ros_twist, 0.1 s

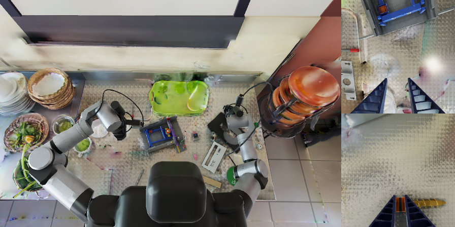R 606 -419 23, 70 -15 -70, -31 -94 -11, 17. L 384 226 169, 8 -11 -99, -100 -7 -7, 35. Camera 44 -2 1171, 41 -2 -91, 0 -100 2

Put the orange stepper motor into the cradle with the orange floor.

right_twist: {linear: {x: -0.040, y: 0.017, z: 0.148}, angular: {x: -0.04, y: 0.17, z: 0.14}}
right_gripper: {position: 0.000}
left_twist: {linear: {x: 0.000, y: 0.000, z: 0.000}, angular: {x: 0.00, y: 0.00, z: 0.00}}
left_gripper: {position: 0.034}
